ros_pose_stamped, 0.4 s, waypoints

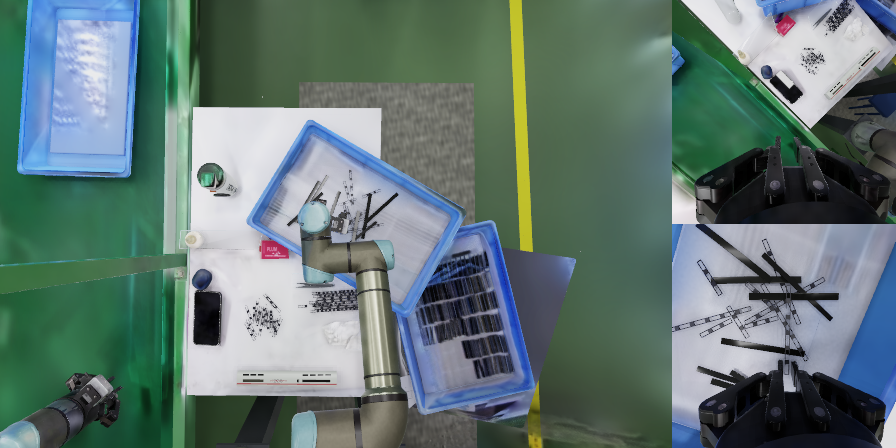R 763 -21 39, 0 0 -100, -98 20 0, 16. L 369 439 349, 0 1 -100, -72 -70 0, 23. Camera 707 -73 1323, 4 0 -100, 0 -100 0
right_pose: {position: {x: 0.7627, y: -0.0213, z: 0.0395}, orientation: {x: -0.634, y: 0.773, z: 0.000, w: 0.001}}
right_gripper: {position: 0.0156}
left_pose: {position: {x: 0.3689, y: 0.4395, z: 0.3490}, orientation: {x: -0.921, y: 0.389, z: 0.002, w: 0.003}}
left_gripper: {position: 0.0229}

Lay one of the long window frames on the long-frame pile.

right_pose: {position: {x: 0.7630, y: -0.0213, z: 0.0342}, orientation: {x: -0.635, y: 0.773, z: 0.000, w: 0.001}}
right_gripper: {position: 0.0147}
left_pose: {position: {x: 0.3689, y: 0.4395, z: 0.3491}, orientation: {x: -0.921, y: 0.389, z: 0.002, w: 0.003}}
left_gripper: {position: 0.0227}
